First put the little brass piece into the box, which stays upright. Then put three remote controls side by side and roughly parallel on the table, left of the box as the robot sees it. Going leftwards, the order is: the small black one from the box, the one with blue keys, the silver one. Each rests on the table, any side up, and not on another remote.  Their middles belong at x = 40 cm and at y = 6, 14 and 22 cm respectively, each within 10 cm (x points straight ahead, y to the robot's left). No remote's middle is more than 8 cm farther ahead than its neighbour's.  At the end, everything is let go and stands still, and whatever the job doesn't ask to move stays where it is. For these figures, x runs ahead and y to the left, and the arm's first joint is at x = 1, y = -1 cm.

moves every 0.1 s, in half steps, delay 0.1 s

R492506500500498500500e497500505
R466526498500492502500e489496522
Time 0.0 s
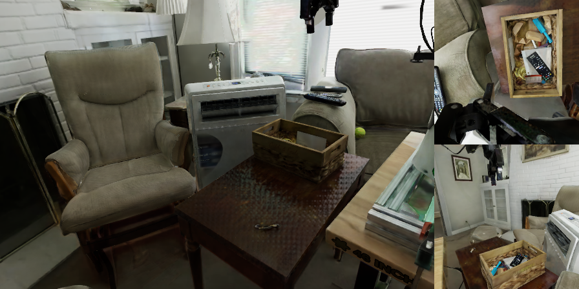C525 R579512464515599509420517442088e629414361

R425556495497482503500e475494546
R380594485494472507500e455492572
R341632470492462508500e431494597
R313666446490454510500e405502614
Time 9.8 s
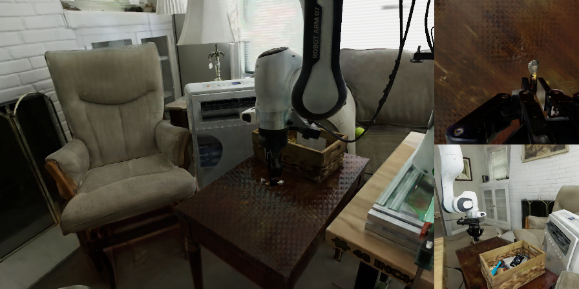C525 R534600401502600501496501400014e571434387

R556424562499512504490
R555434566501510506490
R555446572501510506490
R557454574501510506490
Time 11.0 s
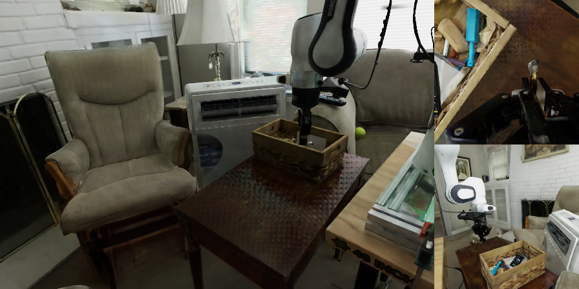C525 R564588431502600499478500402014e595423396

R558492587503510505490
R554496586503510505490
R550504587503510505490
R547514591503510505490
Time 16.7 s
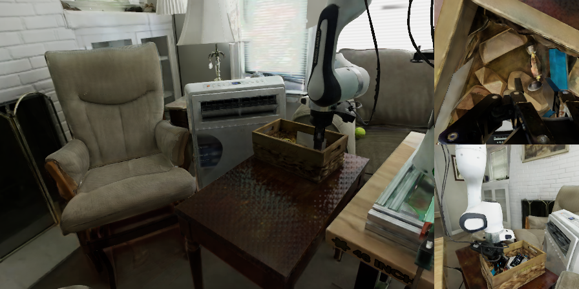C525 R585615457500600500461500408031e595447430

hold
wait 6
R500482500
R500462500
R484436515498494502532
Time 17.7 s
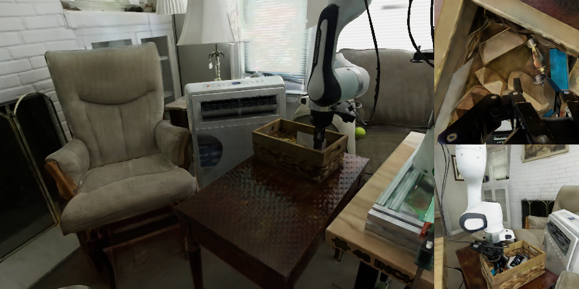C525 R585615457500600501461501408032e595446429

R471414526495490503532
R453420543493488505529
R444436555492488506520
R461462546495490505511
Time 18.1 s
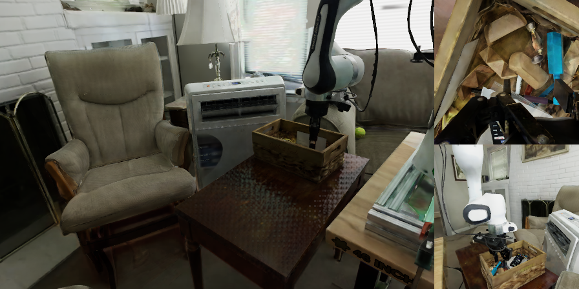C525 R580606460498600499464498407058e597440425

R466484550495490503500
R469500544495492503500
R467504546495492503500
R473508539495494503500
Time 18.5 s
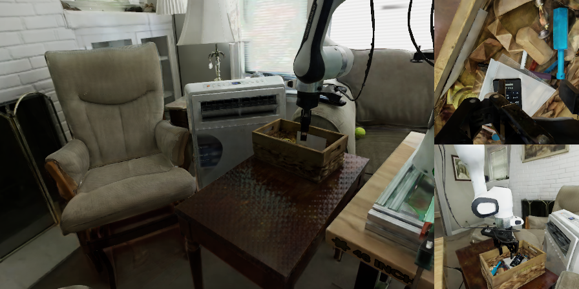C525 R573601466496600497468496405065e599438423

R478512536496494501500
R480514532496494501500
R483514531496494501500
R485514529498494502500
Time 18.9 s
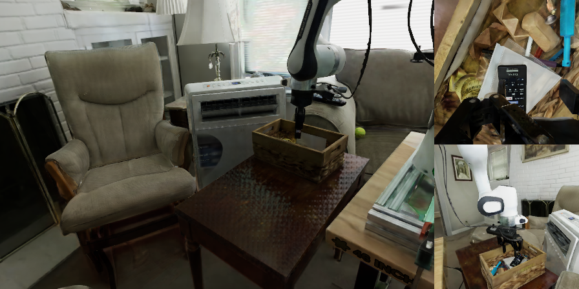C525 R569601470495600496470495405065e599439424

R488514528
R488512526
R488512526496496501500
R490512524
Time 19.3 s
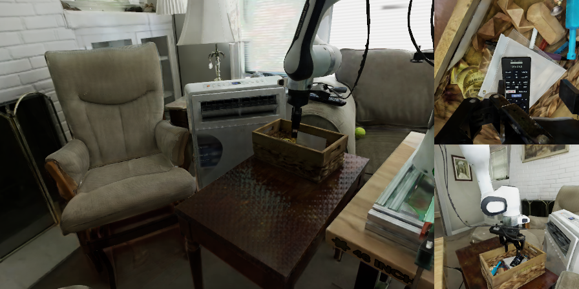C525 R567601472495600496472495404065e599440425

R493512521
R498512518
R501512515
R503510513
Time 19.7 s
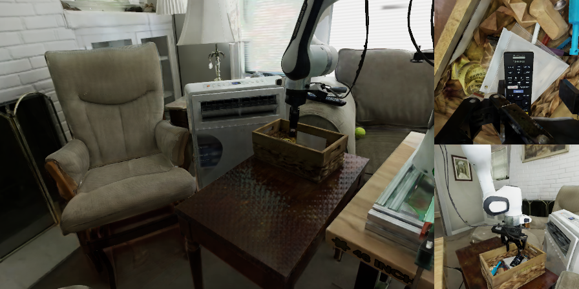C525 R566601474494600495472494404065e599440426

R504510511
R504510511
R502508509
R499504504
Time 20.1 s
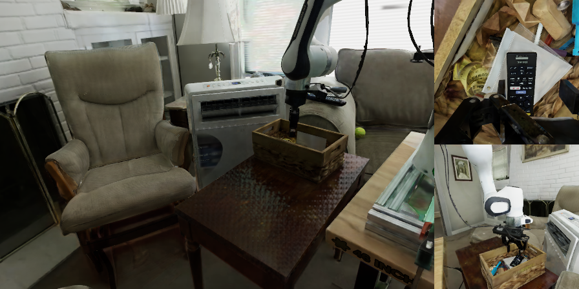C525 R566603475494600494473493404065e600441427

hold
hold
hold
hold
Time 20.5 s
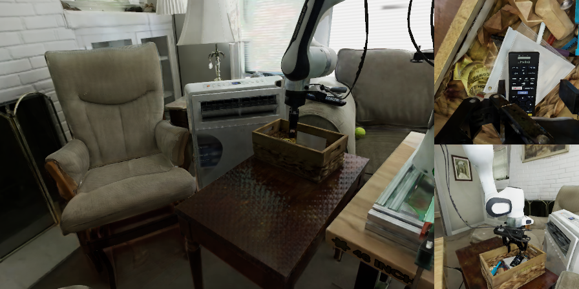C525 R566603475494600494473493404065e600442428

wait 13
R500518498
R500538498
R498556498
R498568502
R494570507
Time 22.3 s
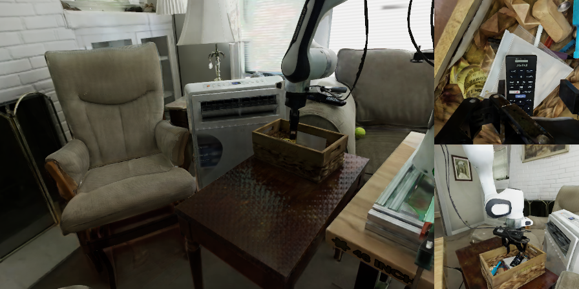C525 R566606473495600492473491404065e599444429

R491566514
R490558516
R490550518
R490544518
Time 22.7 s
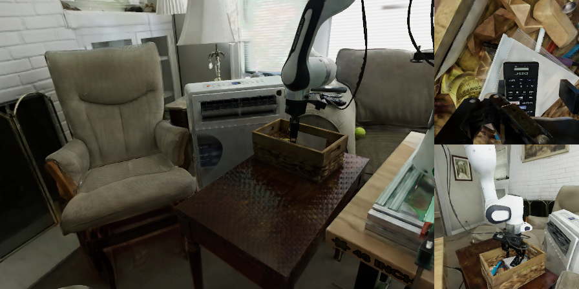C525 R566612473495600492473491404065e598448432

R490542516
R492542517
R493542515
R493538515
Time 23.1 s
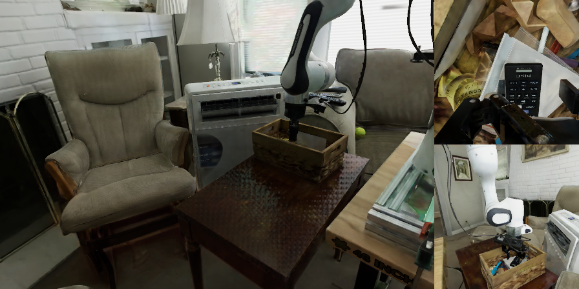C525 R566615473495600492473491404065e597451433

R493532515
R493526515
R495522515
R495522515
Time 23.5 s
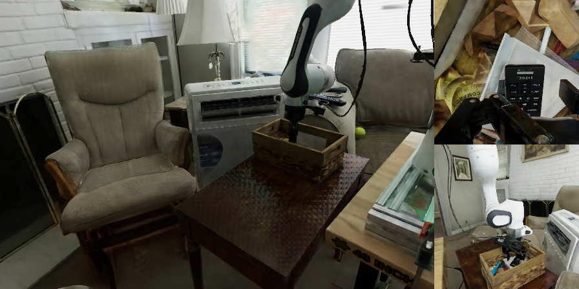C525 R566616473495600492473491404065e596453435

R495520511504498501460
R496516507502498500460
R497508503502498500460
R500502502500500500460
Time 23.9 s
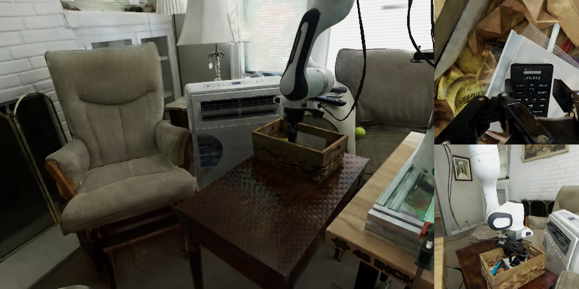C525 R565619475495600494474493404044e595455436

R500498500500500500460
R500498500500500500460
R500498500500500500460
hold
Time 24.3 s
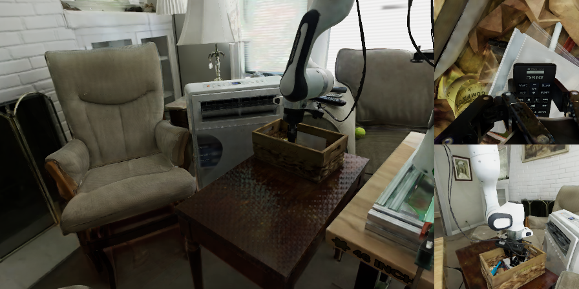C525 R565619475495600494474493404044e595455436

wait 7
R513488487
R526478475
R542458460
R557438445
R550398452500504502490
R537366463500508502490
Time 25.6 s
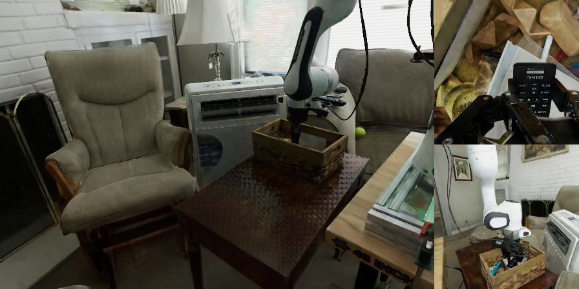C525 R569617471495600494473493404044e597451433

R515346462500514502490
R501340449498518502490
R488362427496520501490
R481388410496520499490
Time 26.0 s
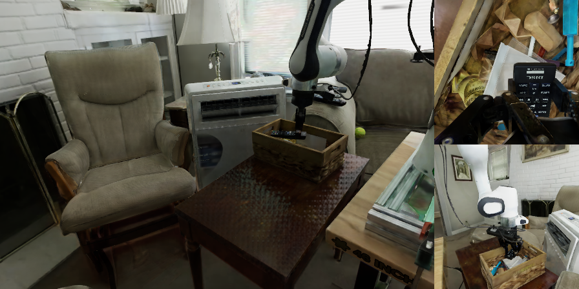C525 R569597469494600497466495406044e601436422

R478420399496520499490
R473444391496520499490
R467462390496520499490
R465472392498520500490
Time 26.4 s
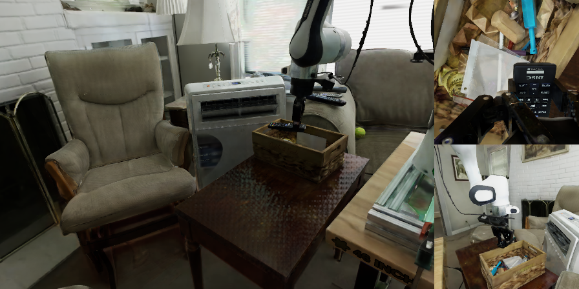C525 R564589458494600496459494409044e601428412

R464480397500520500490
R463484401502520500490
R466496404502520500490
R467506409502520500490
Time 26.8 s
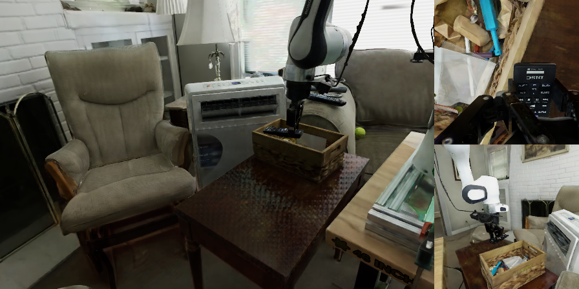C525 R556588442494600496450494414044e597426405

R472522416502520500490
R476536425500520500490
R482558436500520500490
R486574445500520500490
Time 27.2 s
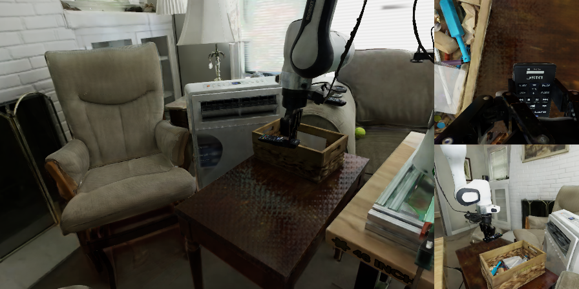C525 R550592430493600498443494418044e590428403

R491590459500520500490
R493598466500520500490
R492604480500520498490
R492606488500520498490
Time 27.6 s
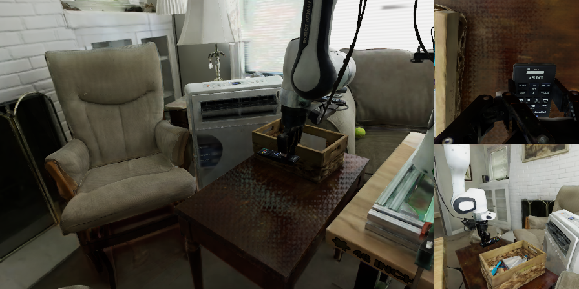C525 R549602424493600498437494423044e582435407

R495582497500516498490
R496574499500514500490
R499564504500512500490
R499558504500512500490
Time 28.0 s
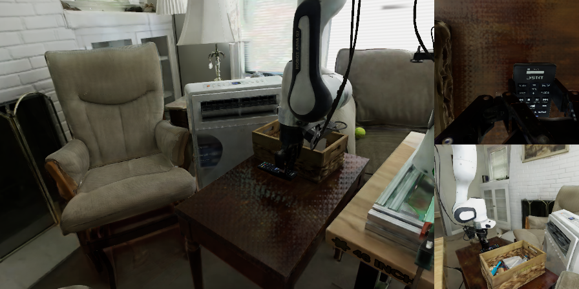C525 R548615422493600499431494427044e573447414

R501550504500510500490
R501544504500508500490
R503536503500506500490
R503530503
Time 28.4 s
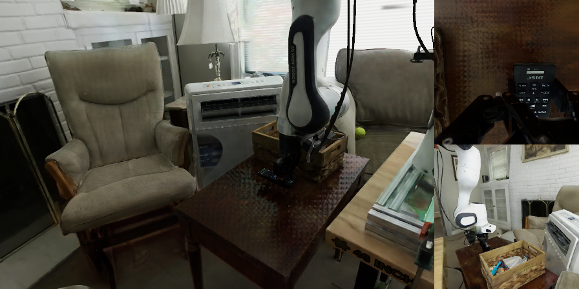C525 R547621422493600499430494429044e569454417

R503526503
R503524503
R503522503
R505522503
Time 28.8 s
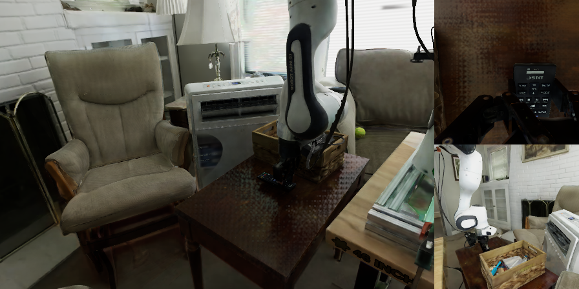C525 R547624422493600499429494429044e568457418

R505516503
R505510503
R503506503
R503502503
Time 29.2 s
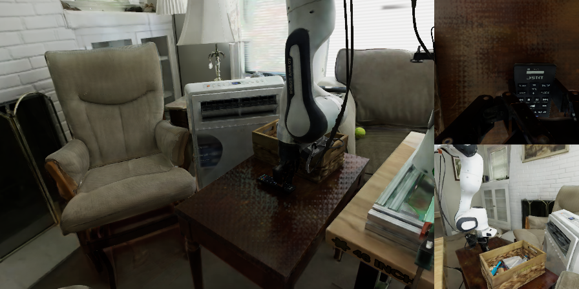C525 R547626422493600499429494430044e567459419

R505502503
R506502501
R506502501
R504500501
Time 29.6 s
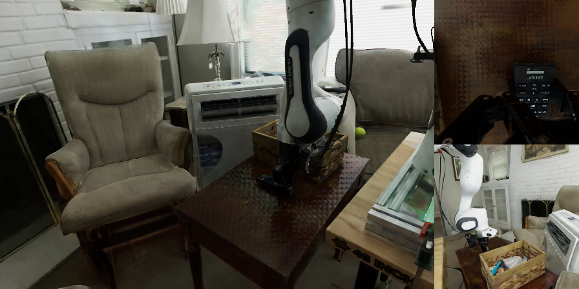C525 R547626423493600499428495430044e567459419

hold
hold
hold
hold
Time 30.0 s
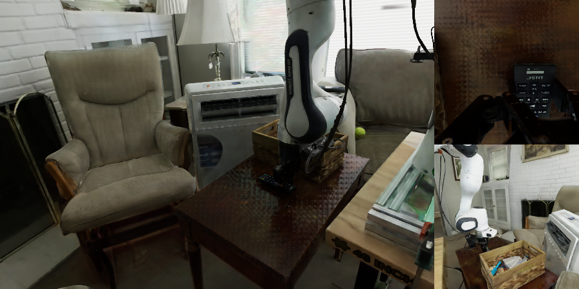C525 R548626423493600499428495431044e567460419

hold
hold
hold
hold
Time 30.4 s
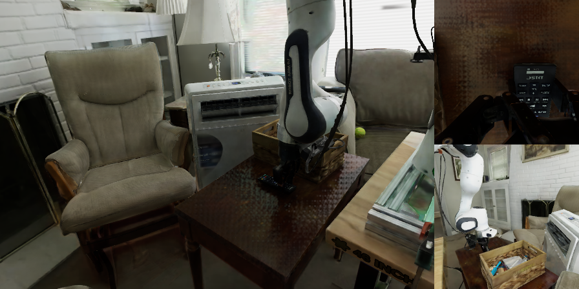C525 R547626423493600499428494431044e568459420

hold
R502500498500500498519
R502500500500500498519
R500500498500500500519
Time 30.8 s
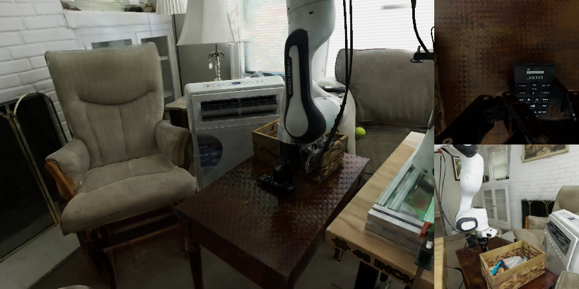C525 R548626423493600499428494431047e568459420

R500500498500500500512
hold
hold
hold
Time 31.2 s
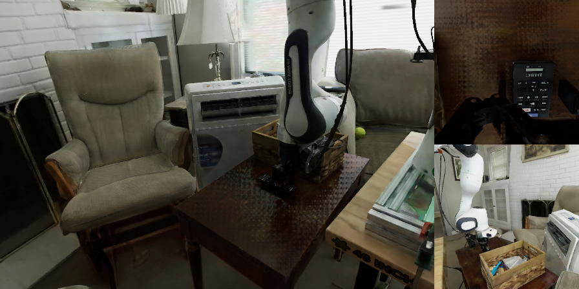C525 R548626423493600499428494431063e568458419

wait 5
R500480498
R500460500
R502416502
R503376505
R515348516
R527334525
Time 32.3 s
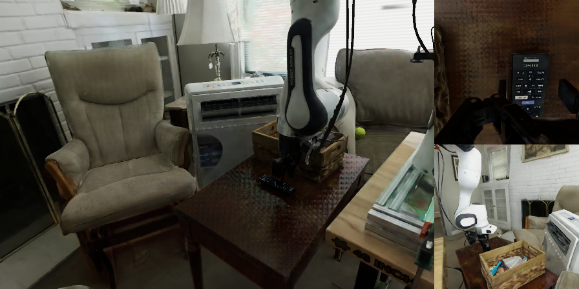C525 R547619424492600500429495430063e571452416

R545338545497504495514
R562348561499504496514
R570378569499502496512
R572404570
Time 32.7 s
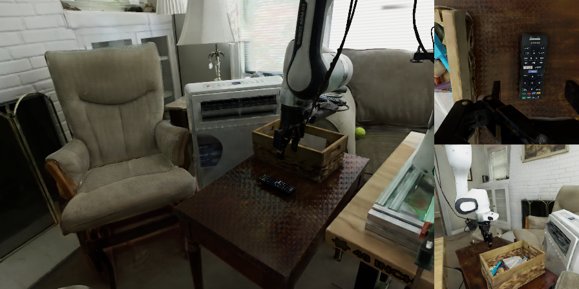C525 R550598431493600501427495431076e584433407

R569426567
R565444568
R564454570
R561460573
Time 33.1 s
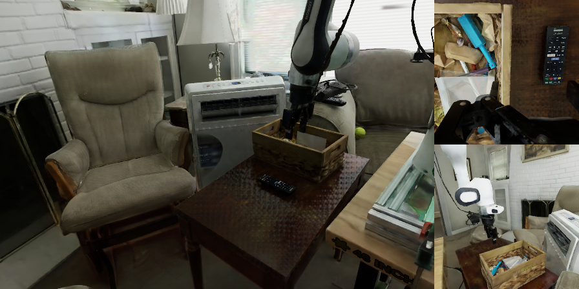C525 R560588442493600501427496432078e596425403

R560466577
R557470583
R557474585
R556478587
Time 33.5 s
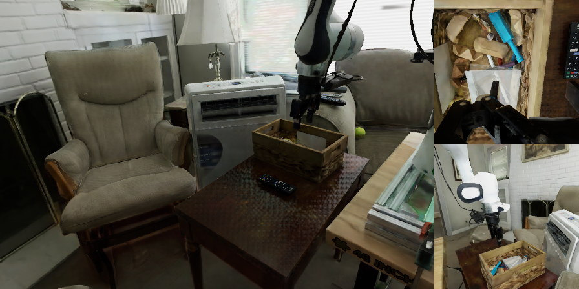C525 R569584454493600501427496432078e602424404

R556480588497498497500
R556482588
R556484588
R558488589
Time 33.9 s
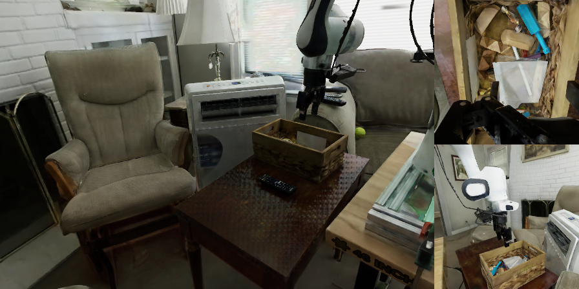C525 R577582465493600501426496433078e605424406

R558492589
R557494591
R559496591
R559496591497498497500
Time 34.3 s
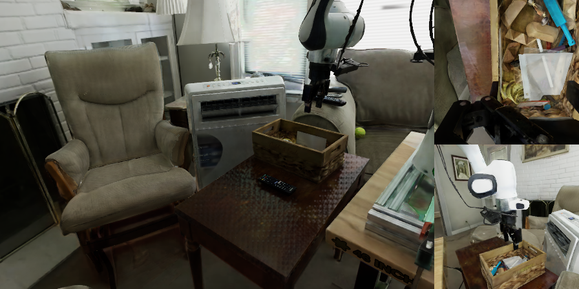C525 R586580478493600502426496433078e608425410

R559496591
R559496591
R559496591
R561496594
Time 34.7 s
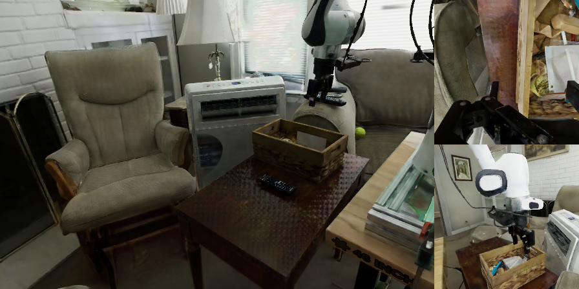C525 R594578490493600502426496433078e611427414

R561496594
R561496594
R561496594
R561496594497498497500
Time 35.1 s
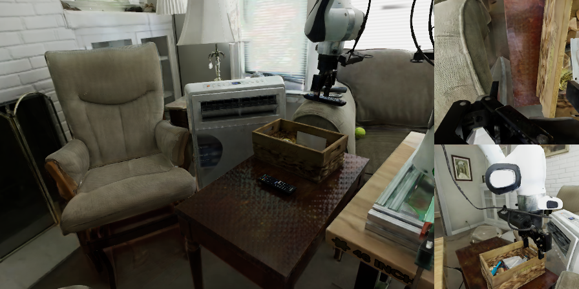C525 R602577503493600502426496433078e613431419

R563496594
R563496592
R563496592
R563496592495498497500
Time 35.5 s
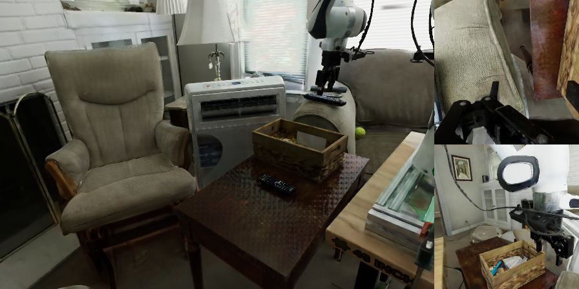C525 R610575515493600503425497433078e615435424

R563496594495498497500
R563496594
R565498595
R565502595
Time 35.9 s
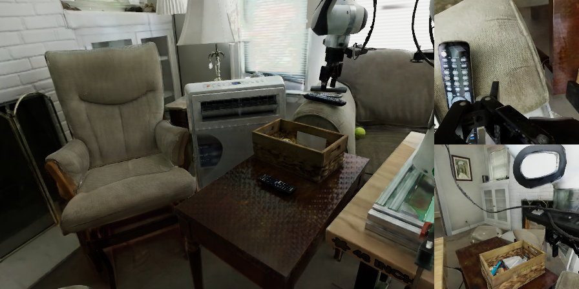C525 R617574525493600502425497434078e617440429

R563506592
R558508587
R549508573
R540516560
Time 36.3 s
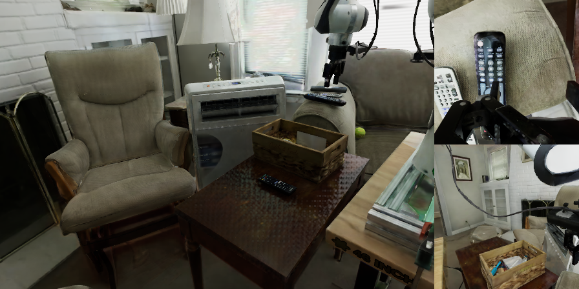C525 R625574537494600502425497434078e620446435

R532520548
R526522539
R523520534
R522516528497500497500
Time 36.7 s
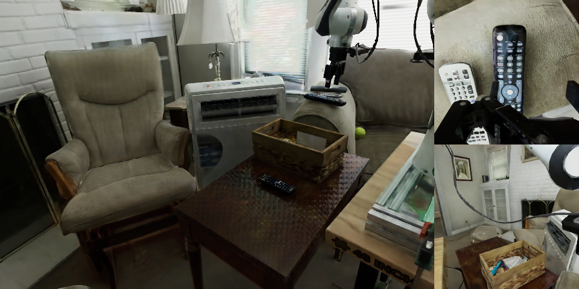C525 R628577543494600502425497434078e621453439

R521512525
R521510523
R522508521
R520508521
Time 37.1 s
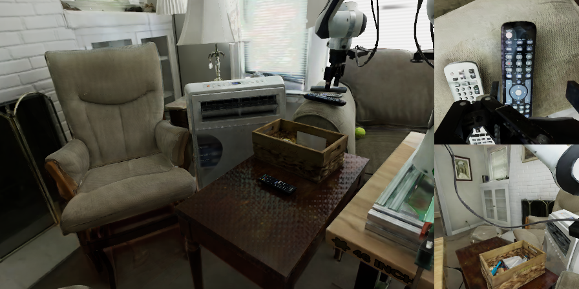C525 R629579546494600502425497434078e622456441

R517506516
R514502511
R512500509
R513498507
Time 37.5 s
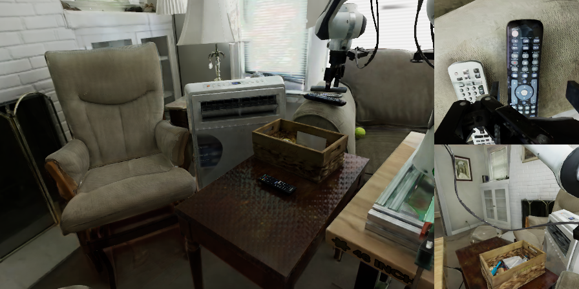C525 R630580547494600502425497434078e622458442

R513496505
R511498505
R511498505
R509500504
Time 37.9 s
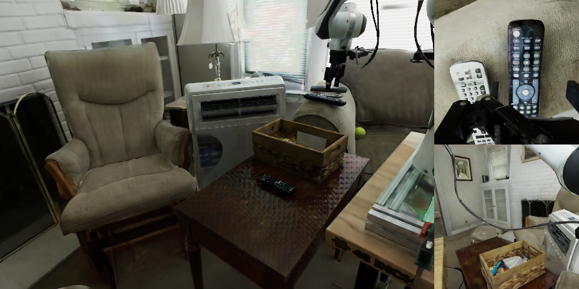C525 R631580548494600501425496434078e623459443

R506502501
hold
hold
hold
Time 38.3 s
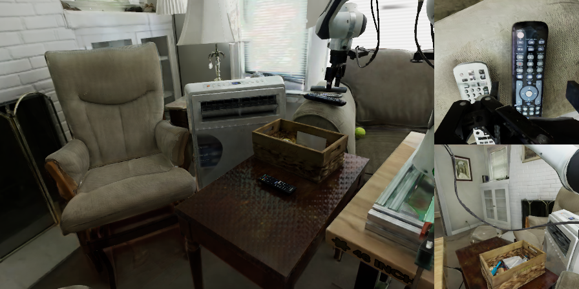C525 R632580548495600500425496434078e623460443

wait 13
R494518499503500497500
R490536498506500493500
R490554500506502493500
R492562500506502493500
R497560503505504495500
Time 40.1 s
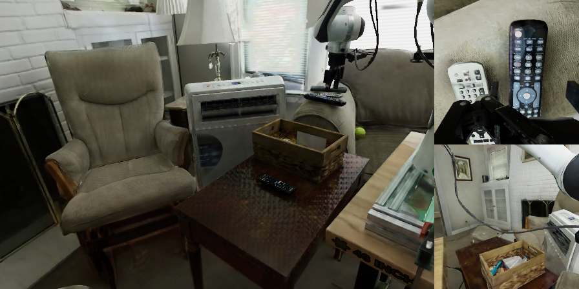C525 R630584547496600501426498433078e622461444

R503552505505504495500
R506542508505504495500
R506534508505504495500
R506528510505504495500
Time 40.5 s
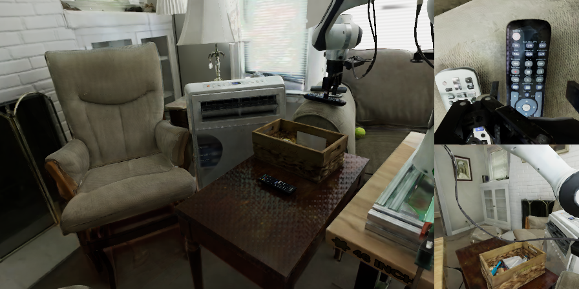C525 R630591547497600502426499433078e621464445

R506528510505504497500
R506528510505504497500
R506528510505504497500
R506522512505504497500
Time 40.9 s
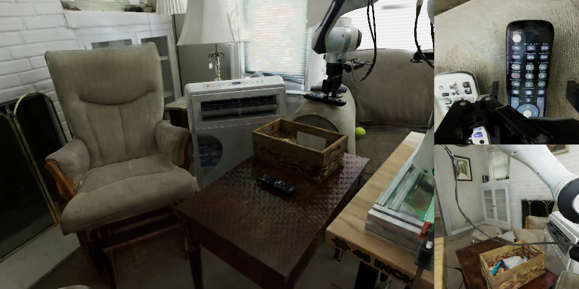C525 R630593547497600502426499433078e621465445

R504518511
R504512511
R504510511
R504510511503502497460
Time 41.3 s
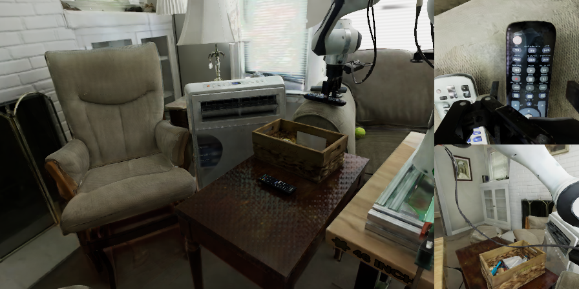C525 R630594547498600502426500433078e621466446

R504510511503502497460
R504510511503502497460
R504508509502502498460
R503506507502502498460
